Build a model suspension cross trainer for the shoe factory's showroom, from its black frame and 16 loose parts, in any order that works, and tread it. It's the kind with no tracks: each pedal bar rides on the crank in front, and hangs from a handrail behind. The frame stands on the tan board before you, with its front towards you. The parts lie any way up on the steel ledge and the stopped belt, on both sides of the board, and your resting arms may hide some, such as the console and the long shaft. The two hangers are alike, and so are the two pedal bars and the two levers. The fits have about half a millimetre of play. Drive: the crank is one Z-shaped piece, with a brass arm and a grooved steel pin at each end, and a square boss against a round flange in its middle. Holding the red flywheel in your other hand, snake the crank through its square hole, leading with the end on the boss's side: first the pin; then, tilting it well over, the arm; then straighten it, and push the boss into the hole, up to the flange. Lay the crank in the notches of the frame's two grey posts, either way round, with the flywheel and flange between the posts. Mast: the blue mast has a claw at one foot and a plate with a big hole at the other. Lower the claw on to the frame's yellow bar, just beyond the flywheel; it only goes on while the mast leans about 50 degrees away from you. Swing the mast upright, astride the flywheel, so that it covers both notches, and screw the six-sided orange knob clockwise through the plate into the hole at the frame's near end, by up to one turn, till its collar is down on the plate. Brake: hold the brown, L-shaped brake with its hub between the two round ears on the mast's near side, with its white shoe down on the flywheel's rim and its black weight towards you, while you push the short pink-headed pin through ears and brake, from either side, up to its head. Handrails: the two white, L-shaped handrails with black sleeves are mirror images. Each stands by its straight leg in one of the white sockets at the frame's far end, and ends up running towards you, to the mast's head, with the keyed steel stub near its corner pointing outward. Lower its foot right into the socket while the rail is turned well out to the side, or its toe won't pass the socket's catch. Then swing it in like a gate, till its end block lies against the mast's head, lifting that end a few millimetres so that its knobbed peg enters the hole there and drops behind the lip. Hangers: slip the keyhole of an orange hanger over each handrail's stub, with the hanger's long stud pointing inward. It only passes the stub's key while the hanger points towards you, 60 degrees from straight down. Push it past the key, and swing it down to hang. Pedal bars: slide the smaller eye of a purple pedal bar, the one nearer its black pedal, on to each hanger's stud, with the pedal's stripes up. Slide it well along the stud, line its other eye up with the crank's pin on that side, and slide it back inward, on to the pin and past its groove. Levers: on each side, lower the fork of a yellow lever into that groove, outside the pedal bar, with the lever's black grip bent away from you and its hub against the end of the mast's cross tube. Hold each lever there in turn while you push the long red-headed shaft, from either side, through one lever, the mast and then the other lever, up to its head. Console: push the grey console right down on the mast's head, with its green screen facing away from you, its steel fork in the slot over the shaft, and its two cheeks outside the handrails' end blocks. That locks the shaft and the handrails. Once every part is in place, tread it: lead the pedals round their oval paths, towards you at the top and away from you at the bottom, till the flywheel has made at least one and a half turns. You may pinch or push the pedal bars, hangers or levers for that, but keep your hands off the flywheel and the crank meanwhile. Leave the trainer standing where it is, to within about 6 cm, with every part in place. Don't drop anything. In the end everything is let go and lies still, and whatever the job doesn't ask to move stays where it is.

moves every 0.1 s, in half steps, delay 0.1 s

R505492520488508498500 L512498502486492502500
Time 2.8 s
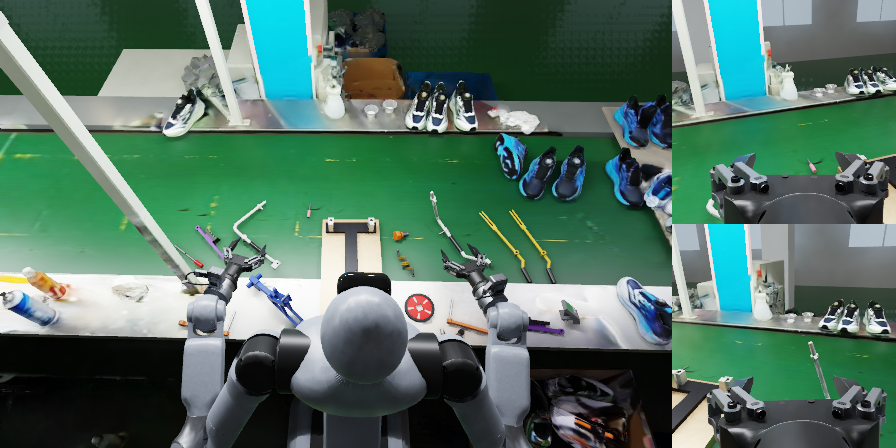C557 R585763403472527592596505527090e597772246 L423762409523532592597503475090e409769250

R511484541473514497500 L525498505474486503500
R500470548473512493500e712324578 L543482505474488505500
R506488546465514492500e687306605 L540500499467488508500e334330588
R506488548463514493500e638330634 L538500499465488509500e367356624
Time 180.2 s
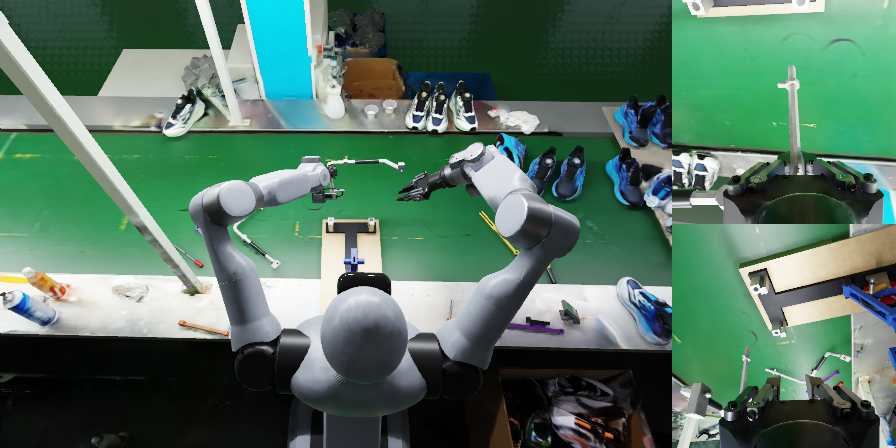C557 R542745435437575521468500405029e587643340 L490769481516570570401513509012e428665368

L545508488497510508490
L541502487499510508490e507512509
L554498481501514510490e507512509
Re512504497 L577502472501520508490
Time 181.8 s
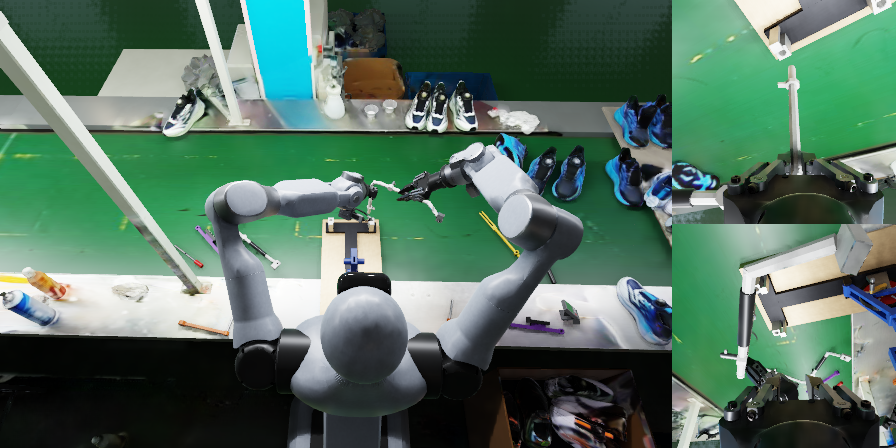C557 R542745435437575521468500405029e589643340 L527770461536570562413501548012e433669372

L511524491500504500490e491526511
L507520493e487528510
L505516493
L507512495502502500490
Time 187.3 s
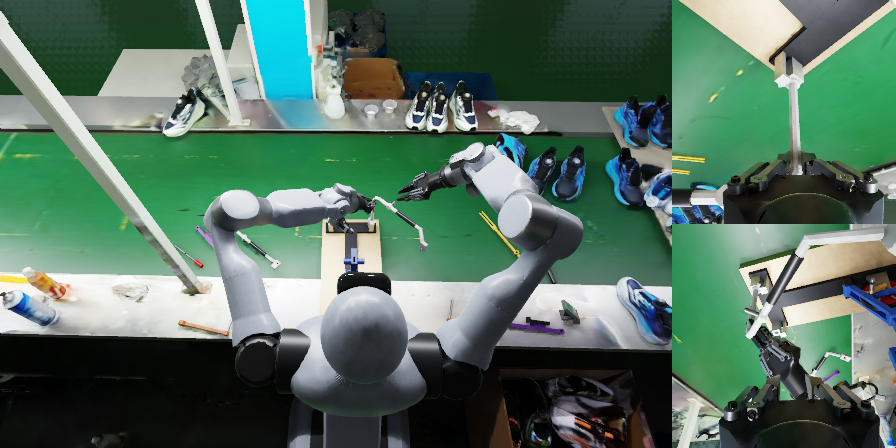C557 R542745435437575521468500405029e589643340 L531789457554569549432501573012e425687377

L498500500498532500490
L498500500500532500490
L498500500500534500490
L498500500500534500490
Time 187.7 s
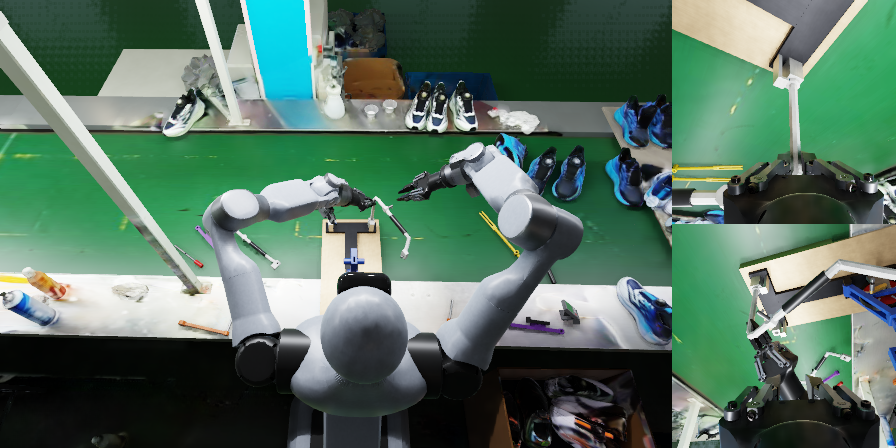C557 R542745435437575521468500405029e589643340 L530789456564569534453501588012e425688378

L498502502500534500490
L498502502498532500490
L499500504498530500490
L501500504498526500490
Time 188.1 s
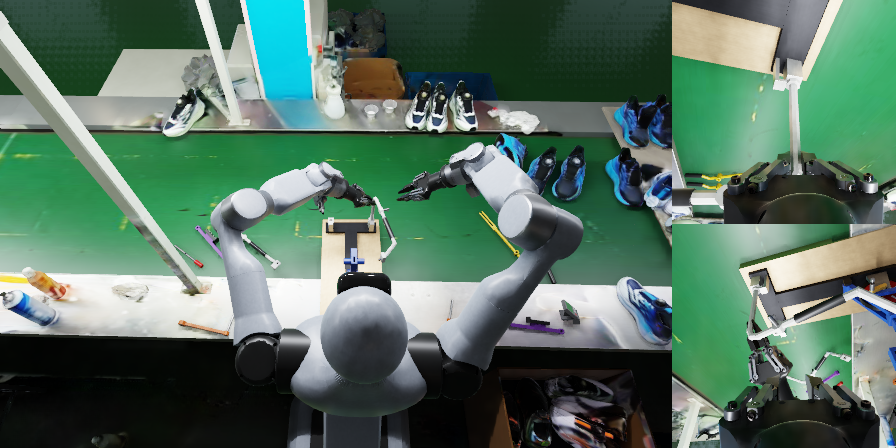C557 R542745435437575521468500405029e589643340 L530789455571569516477502597012e430690380

L499500504498522500490
L500500502500518500490
L500500502500514500490
L500500502500508500490e504520503
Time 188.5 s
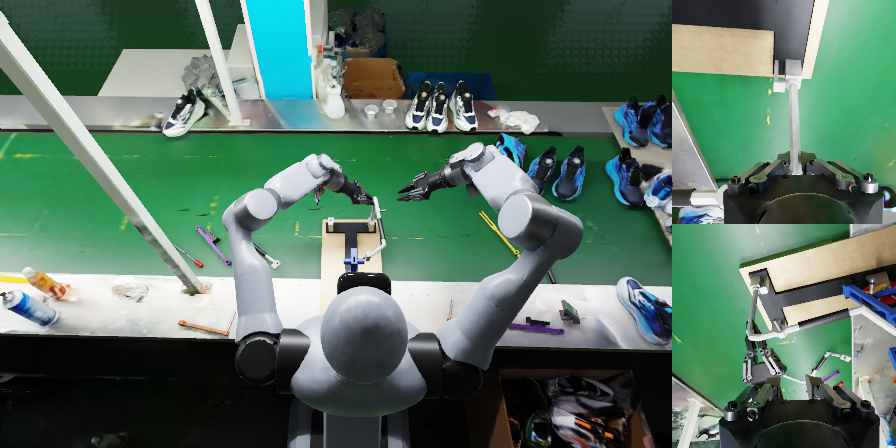C557 R542745435437575521468500405029e589643340 L529789455572569504493502600012e435694382

Le496514501
hold
hold
hold
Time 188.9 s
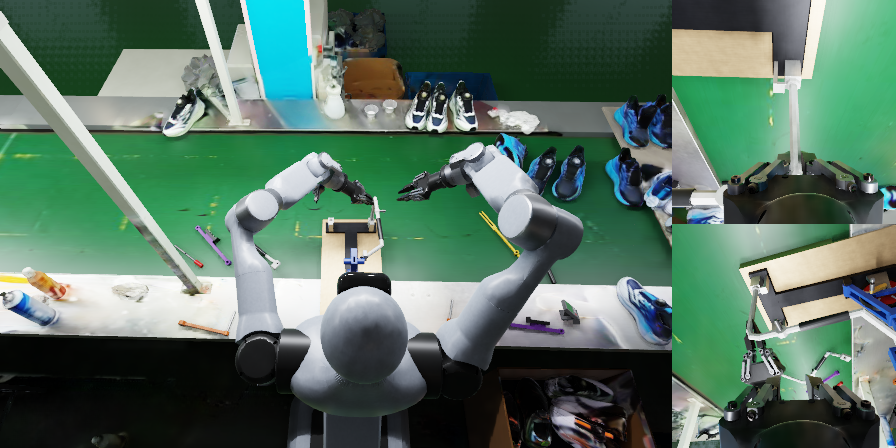C557 R542745435437575521468500405029e589643340 L529789455572569502495502600012e436697382

L498498502500502498490
L498498502498504496490
hold
L502500502500504500490
hold
